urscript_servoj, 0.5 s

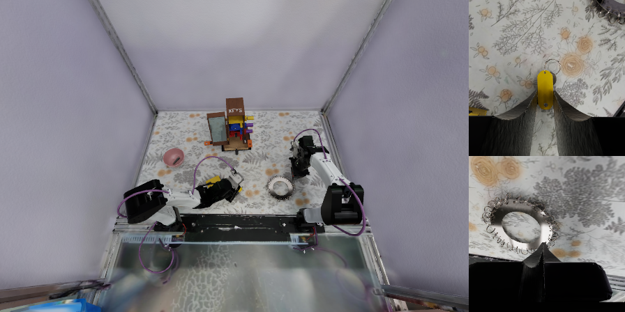R joints 2 79 53 -55 -7 -1, 219 -281 80, 16 13 -98, 8 -99 -12, 0. L joints -65 81 25 20 -10 -14, 164 11 29, 50 -63 -59, -75 -66 8, 22. Camera -173 -1 957, 51 2 -86, 1 -100 -2
servoj([0.0284, 1.3776, 0.9304, -0.9652, -0.1259, -0.0255]) # right
rq_move(255) # right
servoj([-1.1290, 1.4216, 0.4340, 0.3455, -0.1691, -0.2456]) # left
rq_move(191) # left

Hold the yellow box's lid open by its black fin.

servoj([0.2086, 1.3823, 0.9770, -1.0001, -0.1268, -0.0303]) # right
rq_move(164) # right
servoj([-0.8586, 1.1064, 0.2449, 0.4368, 0.1617, -0.1249]) # left
rq_move(255) # left
